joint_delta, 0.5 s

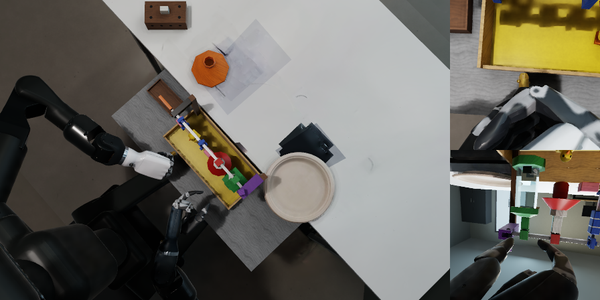R joints -28 -35 70 -36 -145 -4 40, 367 -61 123, 98 -11 -17, 10 99 -7, 32, tips -13 83 178, -16 135 188, -23 87 125, -40 84 125, -57 84 116. L joints -43 48 -77 -24 80 -3 -23, 333 110 -8, 33 5 -94, 16 -99 0, 27, tips 21 95 169, 22 148 174, 26 104 118, 46 107 114, 62 108 107. Camera 437 -63 1102, 6 8 -100, 80 -61 0

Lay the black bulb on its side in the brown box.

R500500500500500500500503t500501500i500499500 L566611587430458653395473
